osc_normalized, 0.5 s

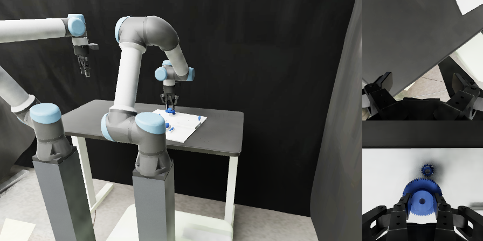R 610 -145 67, 0 0 -100, -20 -98 0, 31. L 330 253 326, 2 1 -100, -67 -74 -3, 85. Camera -807 -576 585, 90 22 -38, 24 -97 -1

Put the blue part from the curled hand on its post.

[-0.001, 0.000, -0.024, 0.000, 0.000, 0.000, 1.00, 0.000, 0.000, 0.000, 0.000, 0.000, 0.000, -1.00]
